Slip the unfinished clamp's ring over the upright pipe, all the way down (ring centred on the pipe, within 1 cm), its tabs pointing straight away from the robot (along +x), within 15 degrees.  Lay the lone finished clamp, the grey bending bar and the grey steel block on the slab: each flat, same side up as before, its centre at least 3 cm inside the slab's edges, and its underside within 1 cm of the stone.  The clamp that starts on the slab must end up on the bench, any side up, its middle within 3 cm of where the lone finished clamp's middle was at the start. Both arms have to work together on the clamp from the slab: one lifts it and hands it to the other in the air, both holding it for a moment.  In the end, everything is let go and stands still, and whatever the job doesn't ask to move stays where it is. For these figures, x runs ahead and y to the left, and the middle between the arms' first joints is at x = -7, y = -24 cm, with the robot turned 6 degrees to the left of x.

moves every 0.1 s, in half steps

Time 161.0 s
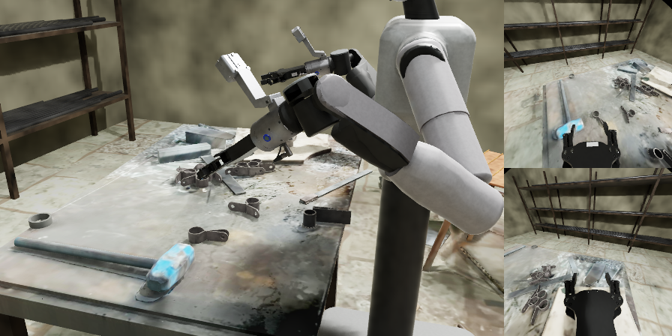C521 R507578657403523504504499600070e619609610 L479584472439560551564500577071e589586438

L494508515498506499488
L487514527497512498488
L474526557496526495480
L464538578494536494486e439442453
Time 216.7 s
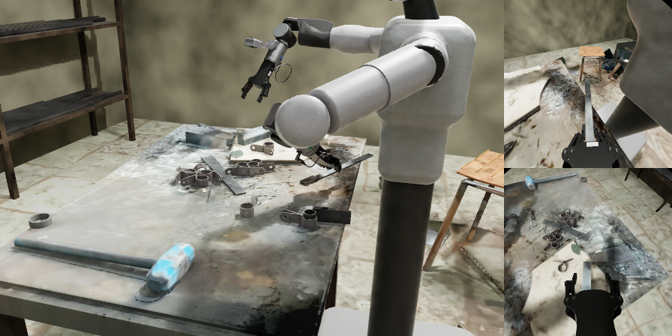C521 R498597667454575453429500570070e602549667 L557623568556564553570500428020e522555456

L492496537502492501490
L488496576500486500490
L482496606500480500490
L479494627500476500490
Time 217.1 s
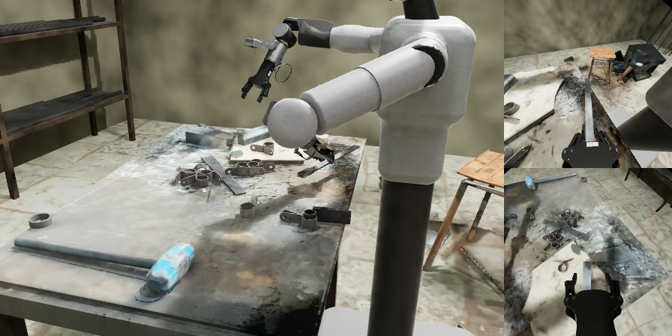C521 R498597667454575453429500570070e602549667 L553622585548564560578500438020e518559466

L479494631500476500490e488558592
L481494635502476501490e498564598
L483494636501474498490
L481498635501474498490
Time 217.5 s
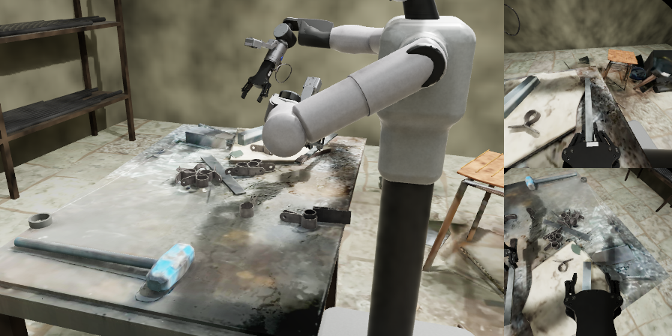C521 R498597667454575453429500570070e602549667 L547622612536564568589500454020e518569486

L479500636502474501490
L481506632500474500490
L482506633501476498490e544544616
L487518610501480498490e547540597
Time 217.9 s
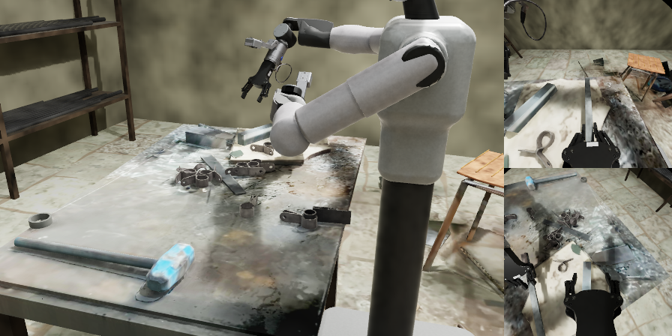C521 R498597667454575453429500570070e602549667 L542623638522564574596501470020e523577507

L490532589499482497490
L495546548498490499490
L500546523
L501538505
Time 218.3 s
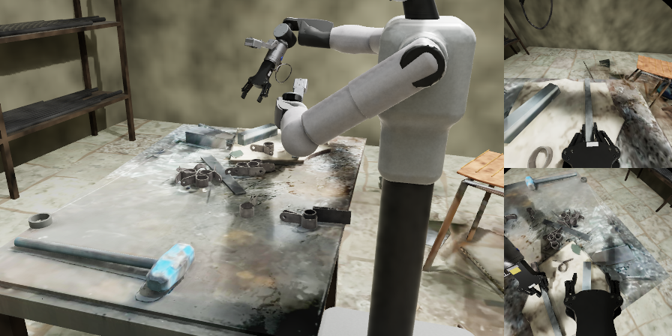C521 R498597667454575453429500570070e602549667 L541631646518564575597499477020e528580516

L503524502
L503508502502500501519
L503504502500500500519
L502502501499500502516
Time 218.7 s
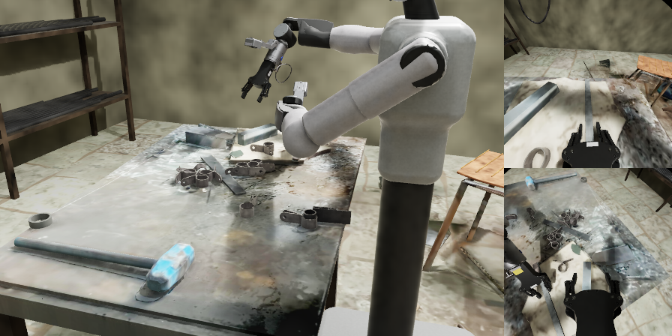C521 R498597667454575453429500570070e602549667 L541632647518563575597499477036e529581516

L501504498
L501504498
L501504498
L500504500
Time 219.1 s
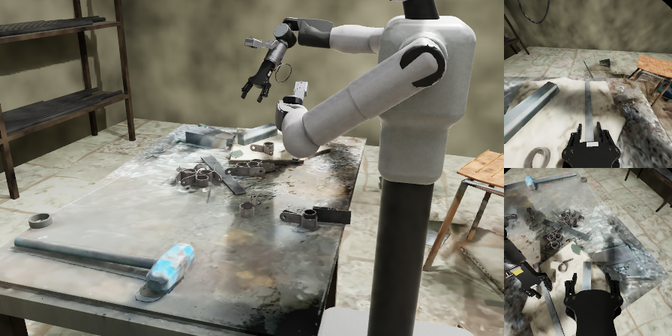C521 R498597667454575453429500570070e602549667 L541632647518564575597500477037e529581516

hold
hold
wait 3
L499486497
L499472495
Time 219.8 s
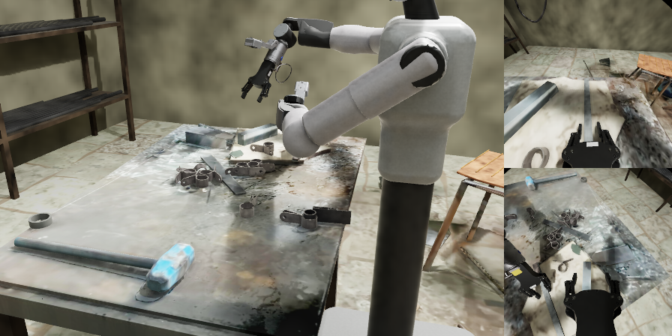C521 R498597667454575453429500570070e602549667 L542632646518565574597500477037e529581516

L494434487503500499523
L488406477503500499523
L484388468502500501524
L484386460502500501512
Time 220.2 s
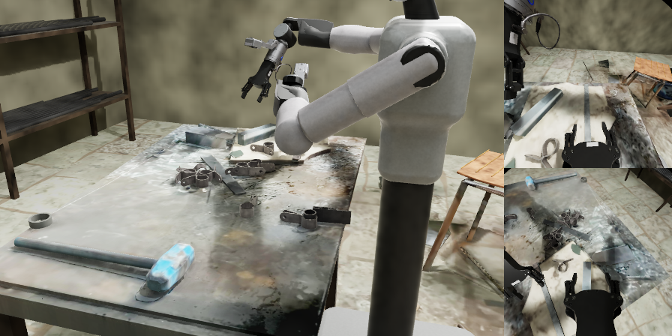C521 R498597667454575453429500570070e602549667 L541614641519565574597499476066e524577511

L486410469503500502507
L487438479
L494470490
L495486497
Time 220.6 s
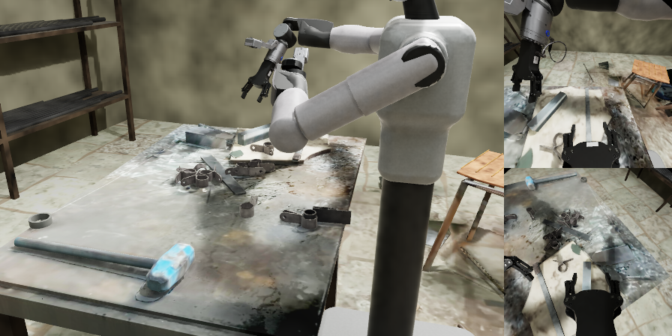C521 R498597667454575453429500570070e602549667 L539604637518564575597500476070e521574508

L498496499
L497496501
L497496501
L498496499
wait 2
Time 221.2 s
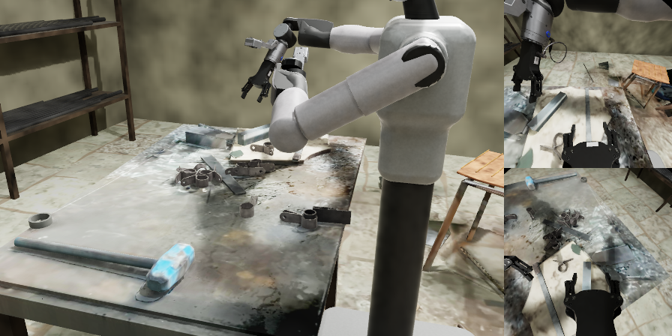C521 R498597667454575453429500570070e602549667 L539604637518564575597500476070e521574508

hold
hold
hold
hold
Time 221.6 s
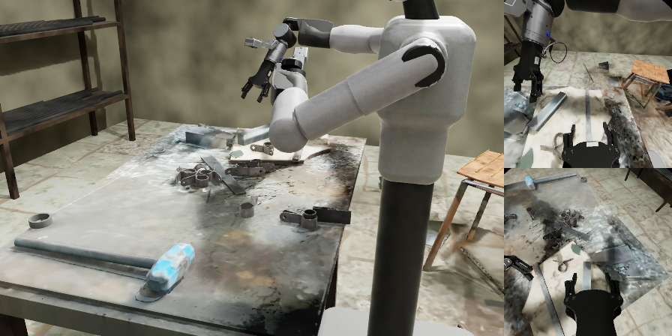C521 R498597667454575453429500570070e602549667 L539604637518564575597500477070e521574508

hold
hold
hold
hold
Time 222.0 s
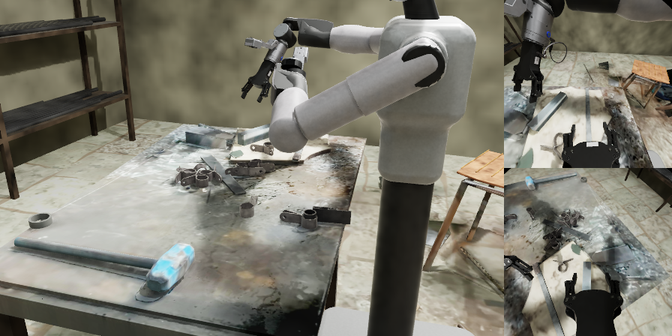C521 R498597667454575453429500570070e602549667 L539604637518564575597500477070e521574508

hold
hold
hold
hold
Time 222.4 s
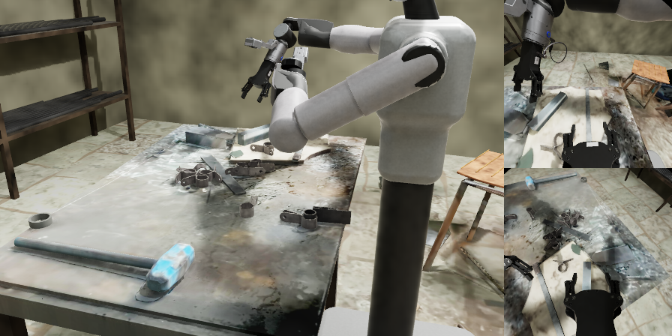C521 R498597667454575453429500570070e602549667 L539604637518564575597500477070e521574508

done
